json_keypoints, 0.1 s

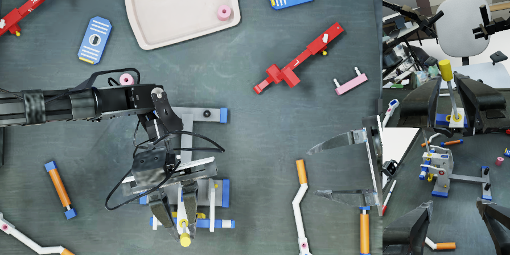R -45 -209 185, -16 91 -39, 99 16 -1, 58. L -141 7 195, -97 -23 -1, -22 96 -14, 15. Camera 3 6 871, 3 -2 -100, 0 -100 2
{"right": {"points": [-26.5, -318.1, 231.8, -83.8, -215.5, 185.7, -6.7, -202.6, 184.9]}, "left": {"points": [-23.9, 33.7, 196.2, -144.6, 23.4, 192.1, -136.8, -10.4, 197.1]}}

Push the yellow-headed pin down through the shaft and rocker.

{"right": {"points": [-26.5, -318.2, 231.8, -84.2, -215.7, 185.6, -6.2, -202.6, 184.8]}, "left": {"points": [-22.0, 34.9, 166.4, -140.9, 17.2, 160.6, -136.5, -2.1, 163.0]}}
